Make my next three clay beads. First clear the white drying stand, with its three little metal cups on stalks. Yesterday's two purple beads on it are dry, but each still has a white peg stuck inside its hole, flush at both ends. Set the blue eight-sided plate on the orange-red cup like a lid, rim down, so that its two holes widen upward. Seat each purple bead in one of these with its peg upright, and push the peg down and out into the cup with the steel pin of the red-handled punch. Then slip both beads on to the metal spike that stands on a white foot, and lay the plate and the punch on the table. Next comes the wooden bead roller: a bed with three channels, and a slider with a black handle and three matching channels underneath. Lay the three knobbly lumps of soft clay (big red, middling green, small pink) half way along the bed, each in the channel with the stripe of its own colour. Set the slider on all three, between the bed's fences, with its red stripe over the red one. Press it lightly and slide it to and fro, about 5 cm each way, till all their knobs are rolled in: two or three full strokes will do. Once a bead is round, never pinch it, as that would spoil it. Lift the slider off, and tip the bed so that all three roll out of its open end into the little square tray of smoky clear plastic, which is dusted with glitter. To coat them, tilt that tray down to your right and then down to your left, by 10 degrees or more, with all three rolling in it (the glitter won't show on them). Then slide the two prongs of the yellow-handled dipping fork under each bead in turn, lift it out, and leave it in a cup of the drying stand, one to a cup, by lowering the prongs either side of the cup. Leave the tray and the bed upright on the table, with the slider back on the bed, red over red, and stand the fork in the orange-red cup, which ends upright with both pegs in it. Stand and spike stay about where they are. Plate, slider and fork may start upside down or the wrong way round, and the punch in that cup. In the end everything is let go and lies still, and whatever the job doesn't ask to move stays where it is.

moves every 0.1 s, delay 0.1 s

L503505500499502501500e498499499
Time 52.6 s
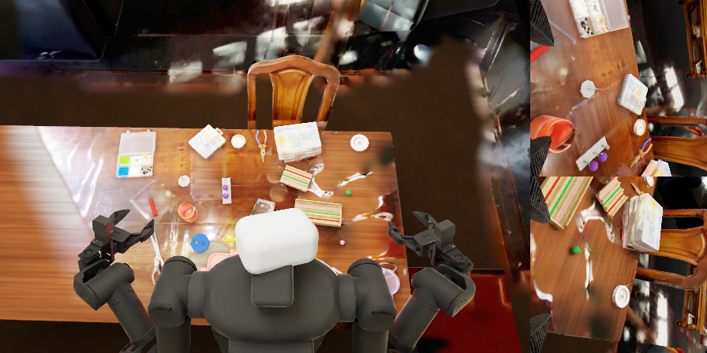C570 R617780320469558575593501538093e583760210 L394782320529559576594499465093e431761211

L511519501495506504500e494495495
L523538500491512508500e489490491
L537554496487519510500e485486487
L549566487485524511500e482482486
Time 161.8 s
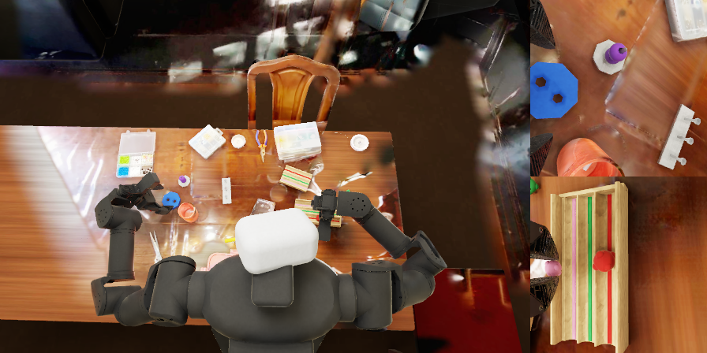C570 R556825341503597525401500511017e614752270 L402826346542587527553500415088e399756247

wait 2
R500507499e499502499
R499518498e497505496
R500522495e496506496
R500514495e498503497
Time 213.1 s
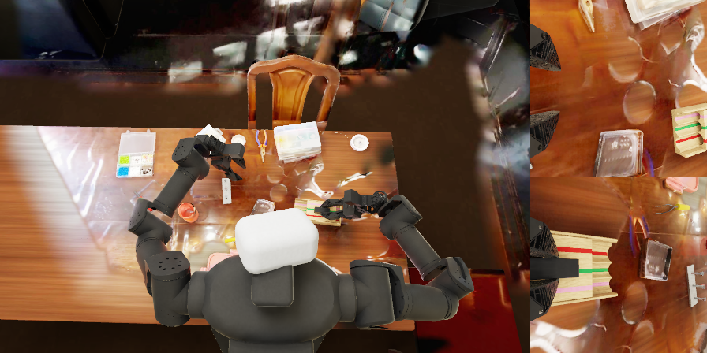C570 R555826334429570508510499600022e625743255 L478818370549587488477499403044e416750297

R493507501
R493507501
R491507501
R490507501
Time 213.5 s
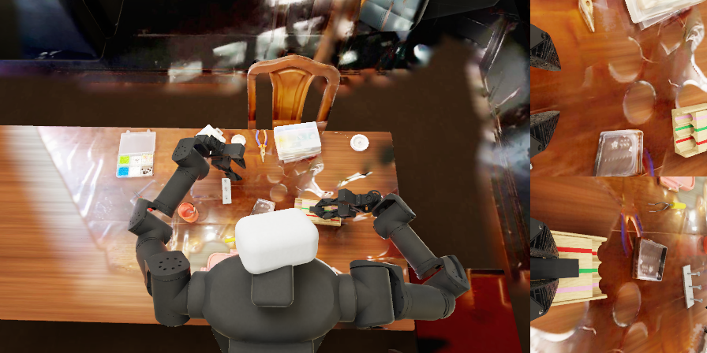C570 R551826335429570507510499600022e624744256 L478818370549587488477499403044e416750297

R490507501
R490507501
R492507501
R493507501
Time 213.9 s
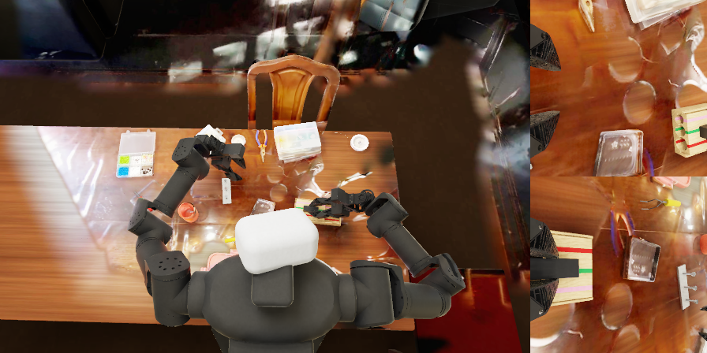C570 R544826335429570508510499600022e622747257 L478818370549587488477499403044e416750297

R492507501
R490507501
R490507501
R490507501
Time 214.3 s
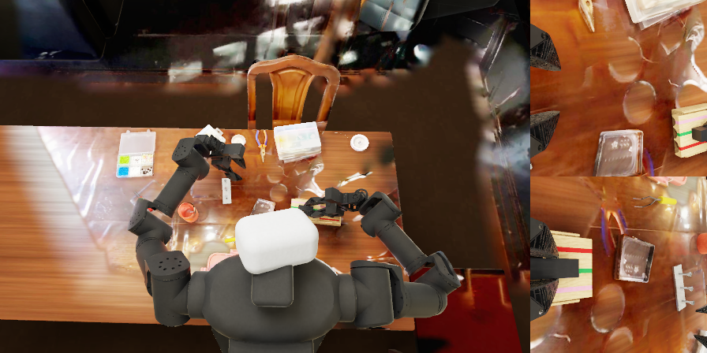C570 R539826336429570508510499599022e620749258 L478818370549587488477499403044e416750297

R492506501
R503506500
R514506499
R520507499
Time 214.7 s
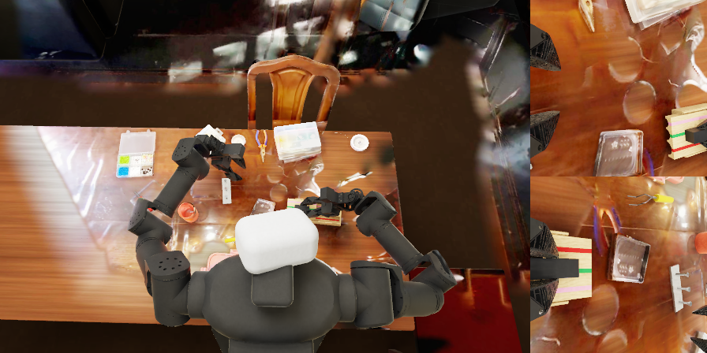C570 R538826336429570508510499600022e619749258 L478818370549587488477499403044e416750297

R520507499
R520507499
R519507499
R519507499
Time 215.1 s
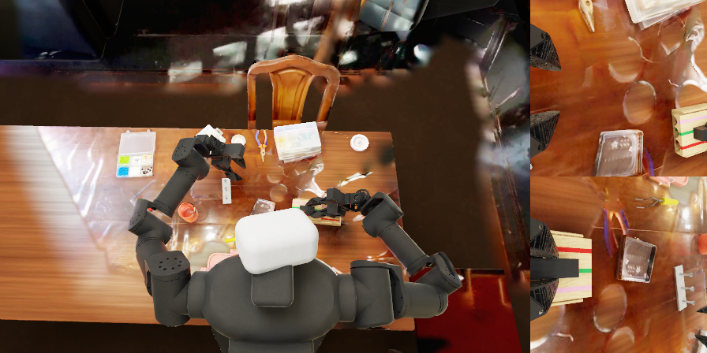C570 R543826336429570508510499600022e622747257 L478818370549587488477499403044e416750297

R520507499
R522508499
R522508499
R522508499
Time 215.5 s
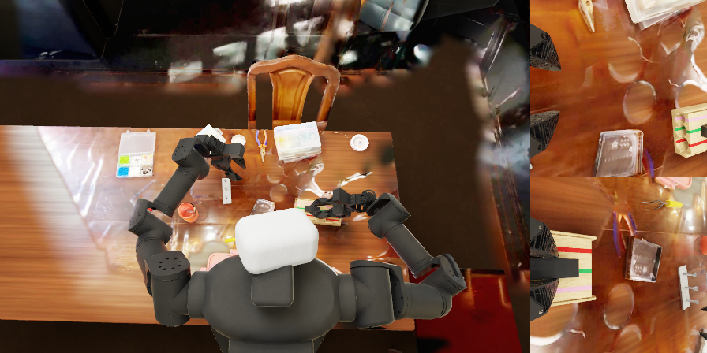C570 R547826335428569508510499600022e623746257 L478818370549587488477499403044e416750297

R520508499499502498490
R520508499499502498490
R522508498499501498490
R523508498499501497490
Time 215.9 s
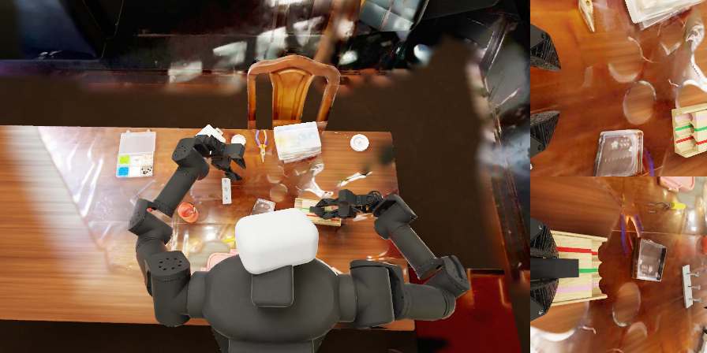C570 R553826335428569508510499600022e625744256 L478818370549587488477499403044e416750297

R523508498499502497490
R523508498499502498490
R520508498498502498490
R508508499498501498490
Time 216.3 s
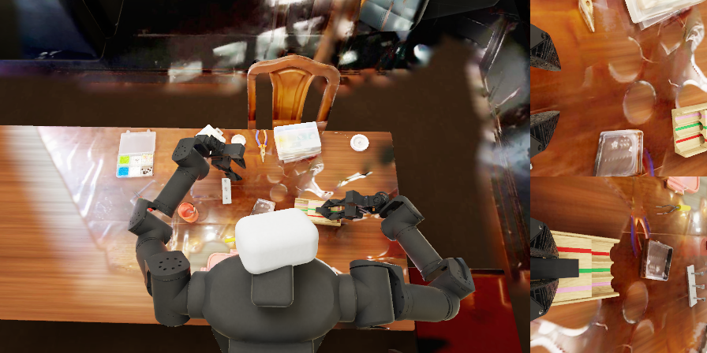C570 R559826334428569508510499599022e626742255 L478818370549587488477499403044e416750297

R497508500
R491508500
R491508501
R491508501
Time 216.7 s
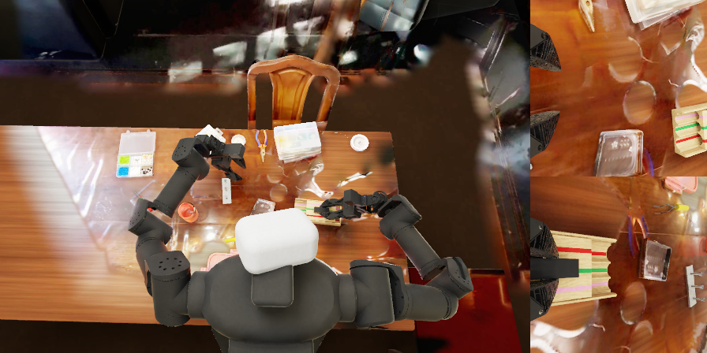C570 R555826334428569507510499600022e625743255 L478818370549587488477499403044e416750297

R493508500499502497490
R493508500499502497490
R492507500
R491507501
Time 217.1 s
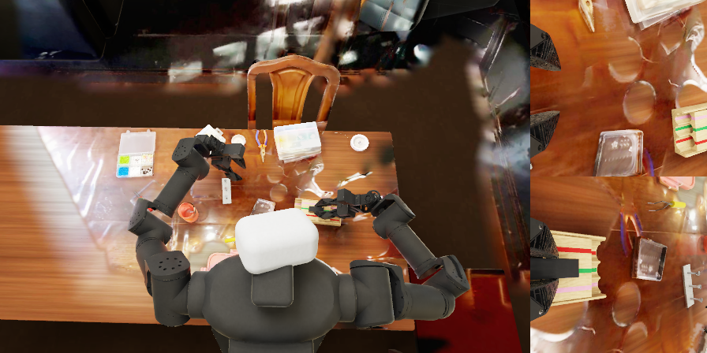C570 R550826335429570508510499599022e624744256 L478818370549587488477499403044e416750297

R492507501
R493507501
R495507500
R496507500
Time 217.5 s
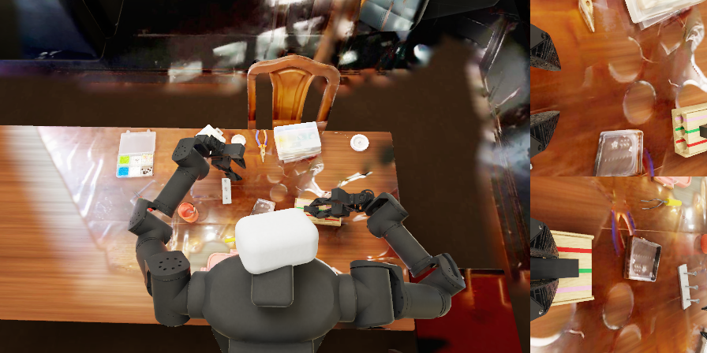C570 R545826335429570508510500599022e622746257 L478818370549587488477499403044e416750297

R497507500
R497507500
R497507500
R498507500
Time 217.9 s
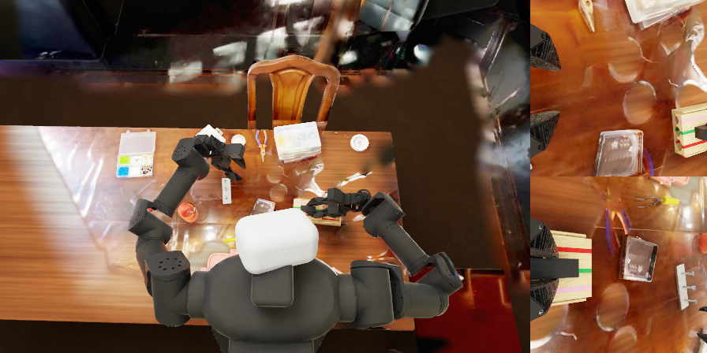C570 R542826336429570508510499599022e621748257 L478818370549587488477499403044e416750297

R498507500
R499507500
R500507500
R500507500
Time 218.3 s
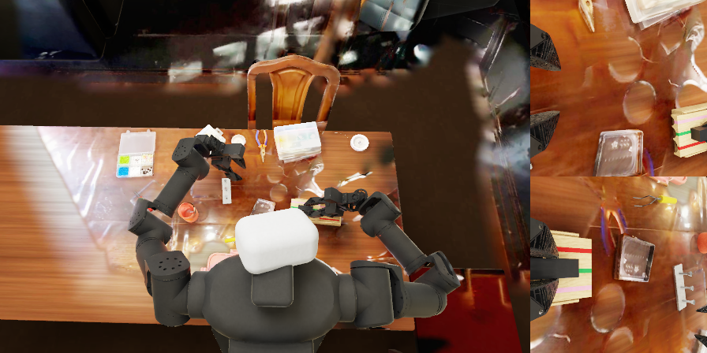C570 R540826336429570508510499599022e620749258 L478818370549587488477499403044e416750297

R500507500
R500507500
R501508500
R501508500
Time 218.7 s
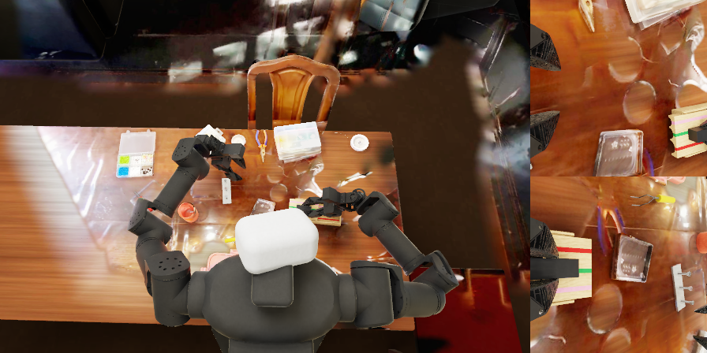C570 R538826336429570508510499599022e620749258 L478818370549587488477499403044e416750297

R501508500
R501508500
R501507500
R502507500
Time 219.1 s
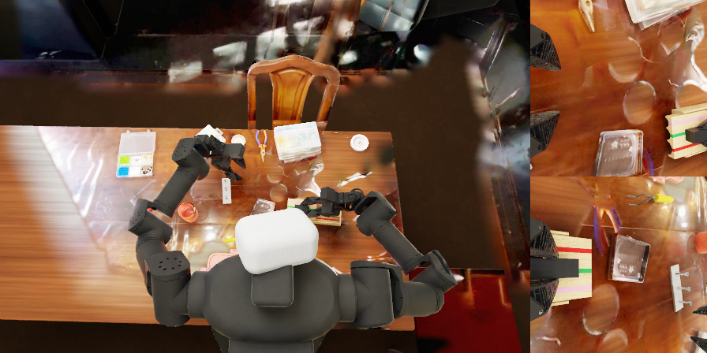C570 R536826336429570508510499599022e619750259 L478818370549587488477499403044e416750297

R501507500
R502507500
R504507500
R505507500
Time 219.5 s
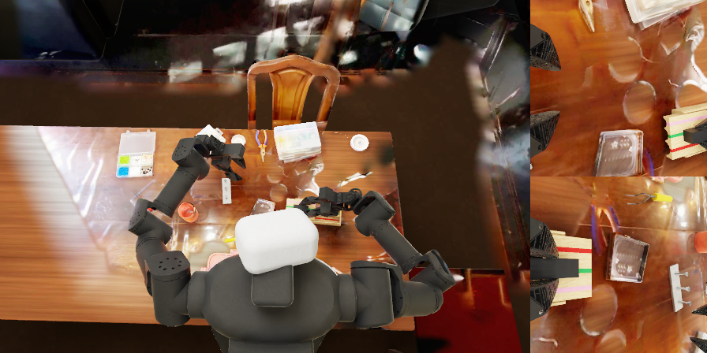C570 R535826336429570508510499599022e619750259 L478818370549587488477499403044e416750297

R505507500
R500500500500500500490
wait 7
R501499500
R501497500
R500493500
R498489500
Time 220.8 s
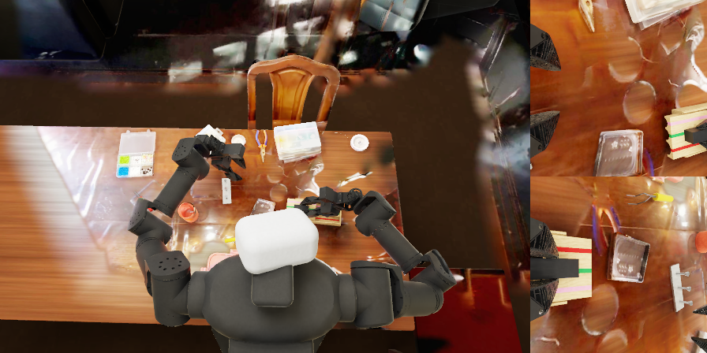C570 R536826336430571508511500599022e619750259 L478818370549587488477499403044e416750297

R498479501
R498472501
R502470506
R506471509
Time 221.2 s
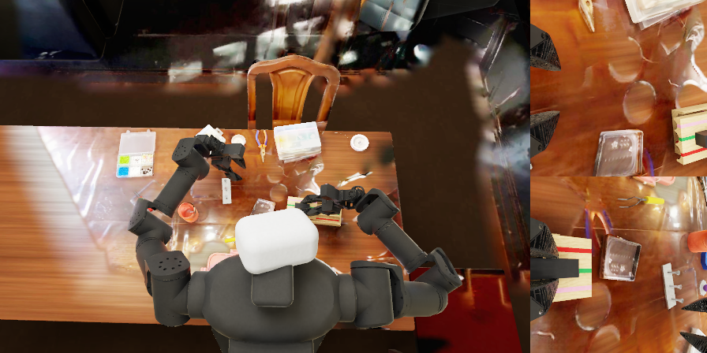C570 R536818336429570507511500599022e621747259 L478818370549587488477499403044e416750297

R505482509
R500491505
R498497500
R498497500
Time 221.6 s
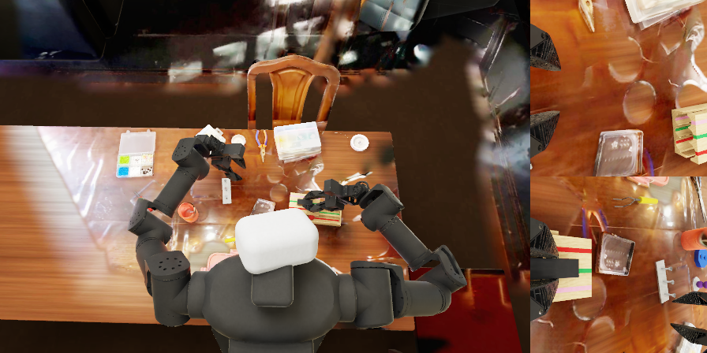C570 R538813338429570508511500599022e622746260 L478818370549587488477499403044e416750297

R498497500
R498498500
R498498500
R498498500
R498497500
R498497500
R498498500
R499498501
R499498501
R499498501
R499498500
R499498500
R499499501
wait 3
R502500515501505500490e496505500
R513504551504520501490e485518498
R535510588506538502490e471532495
R562522596503550502490e460539492
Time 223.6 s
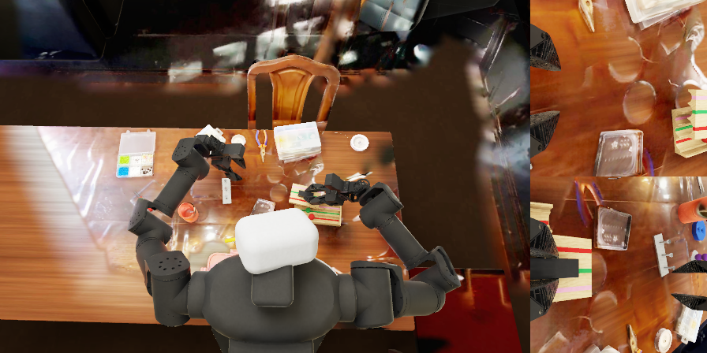C570 R544814358434569530537495593022e616752259 L478818370549587488477499403044e416750297

R579536575498552501490e456538491
R577543542494545501490e460530490
R552534514494530501490e472519492
R522516502497513501490e488508496
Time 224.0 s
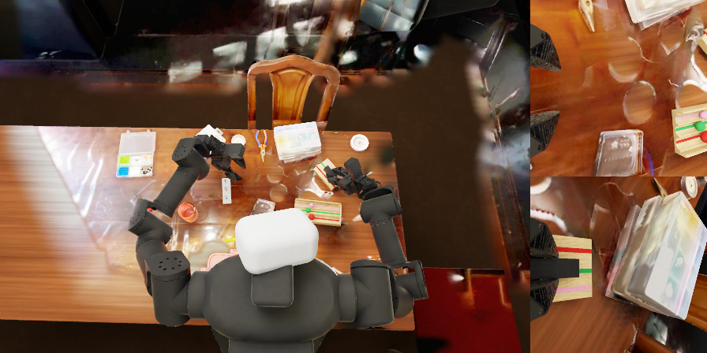C570 R571828377460571558581499558022e603763257 L478818370549587488477499403044e416750297

R505502501
R503501500
R502501500
R502500500
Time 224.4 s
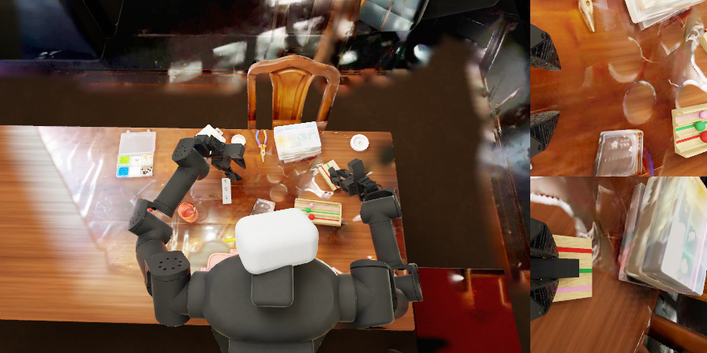C570 R574830377463571560585500552022e601765257 L478818370549587488477499403044e416750297

R502500500
R502500500
R502500500
R502500500
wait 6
R500500500500499500524
R500500500500499500524
R499501500500500500522
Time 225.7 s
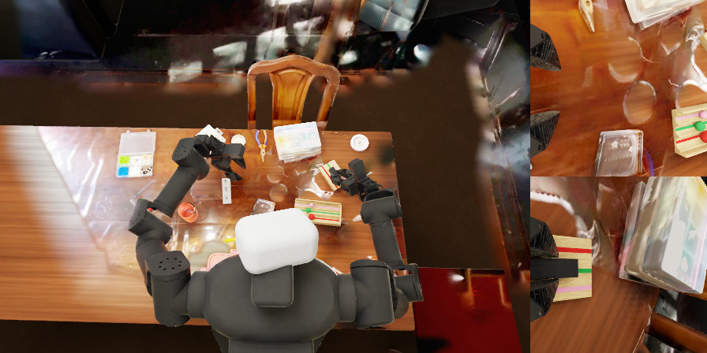C570 R574829378463571560585499553037e601765257 L478818370549587488477499403044e416750297

R499502499499500500509
R499502499
R498501499
R498502498
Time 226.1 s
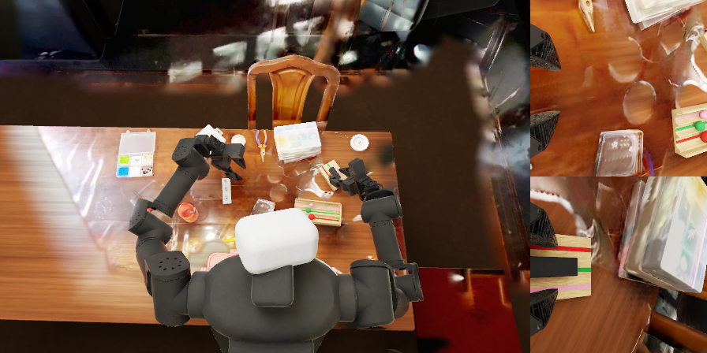C570 R574829378463571560585500552045e602764257 L478818370549587488477499403044e416750297

R498502498
R498485498
R498467498
R499472502
R499491501
R498502498
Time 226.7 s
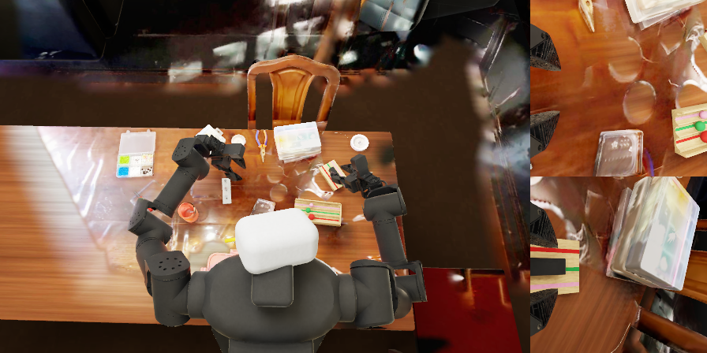C570 R574821378464571560585499552045e603763257 L478818370549587488477499403044e416750297

R498502498
R498502498
R498502498
R498502498
R499502499
R499502499
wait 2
R500494500500500500472
R500486500500500500471
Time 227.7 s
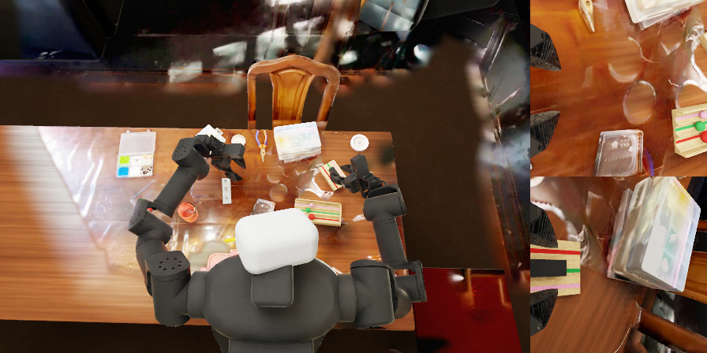C570 R574821377463571560585500553042e603763257 L478818370549587488477499403044e416750297

R500486501501500500478
R501493502501500500492
R501498501
hold
